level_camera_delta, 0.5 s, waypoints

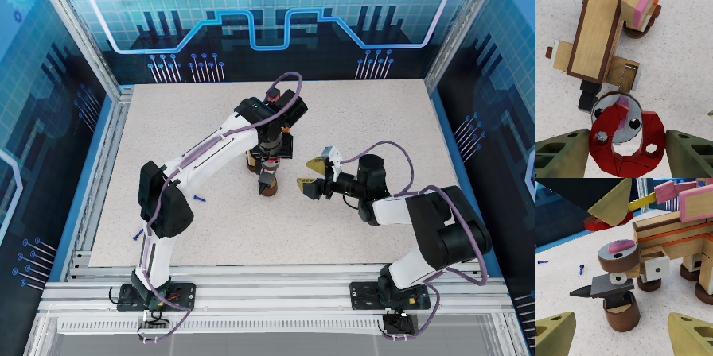R 90 800 469, -89 18 41, 44 22 87, 64. L 1 746 506, 6 93 35, 100 -4 -8, 51. Camera 933, -2 87 49, 100 2 0

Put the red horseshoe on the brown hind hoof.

R500500500500500500499 L493512502501501501497
